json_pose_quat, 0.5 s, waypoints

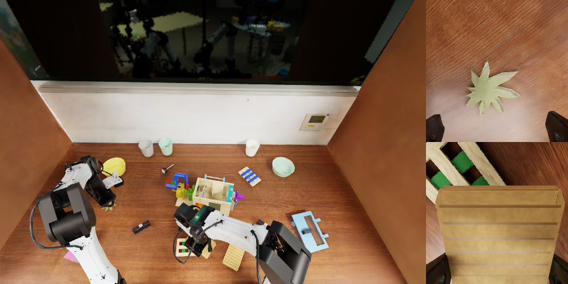R 176 -9 72, 5 5 -100, 81 -58 1, 65. L 359 426 57, -1 0 -100, -62 -79 0, 75. Camera -57 -32 886, 69 -3 -73, -1 -100 3
{"right": {"position": [0.176, -0.009, 0.072], "rotation": [0.012, -0.888, -0.458, -0.033], "gripper": 0.065}, "left": {"position": [0.359, 0.426, 0.057], "rotation": [0.000, 0.945, -0.327, -0.004], "gripper": 0.075}}

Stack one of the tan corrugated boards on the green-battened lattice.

{"right": {"position": [0.190, 0.056, 0.081], "rotation": [0.006, -0.698, -0.714, -0.047], "gripper": 0.061}, "left": {"gripper": 0.074}}
